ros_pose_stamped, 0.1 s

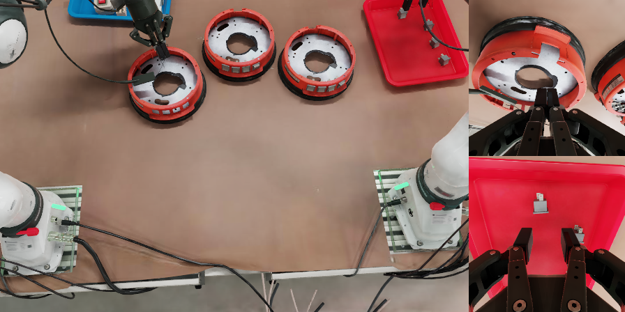R 583 -608 81, -14 -7 -99, 13 -99 5, 38. L 436 173 107, -43 -24 -87, 49 -87 -1, 0. Camera -249 8 1085, 34 -2 -94, -7 -100 0
right_pose: {position: {x: 0.5825, y: -0.6078, z: 0.0805}, orientation: {x: 0.995, y: 0.062, z: -0.074, w: 0.029}}
right_gripper: {position: 0.0378}
left_pose: {position: {x: 0.4357, y: 0.1730, z: 0.1073}, orientation: {x: 0.935, y: 0.248, z: -0.247, w: 0.060}}
left_gripper: {position: 0.0004}

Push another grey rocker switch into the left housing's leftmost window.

right_pose: {position: {x: 0.5858, y: -0.6006, z: 0.0758}, orientation: {x: 0.996, y: 0.063, z: -0.064, w: 0.003}}
right_gripper: {position: 0.0376}
left_pose: {position: {x: 0.4361, y: 0.1727, z: 0.1077}, orientation: {x: 0.935, y: 0.248, z: -0.247, w: 0.060}}
left_gripper: {position: 0.0001}
